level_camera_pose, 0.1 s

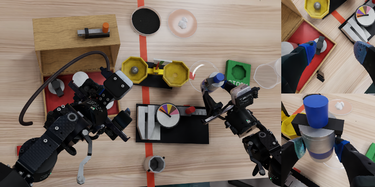R 349 791 204, -44 37 82, 88 0 47, 40. L 93 730 135, 51 77 38, 70 -13 -70, 57. Camera 873, 20 96 21, 98 -20 0
R587698301456537582588500547040 L523682284551577538570487430057

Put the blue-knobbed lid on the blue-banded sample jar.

R590702308465537586593500538000 L519685287543582539577489438058
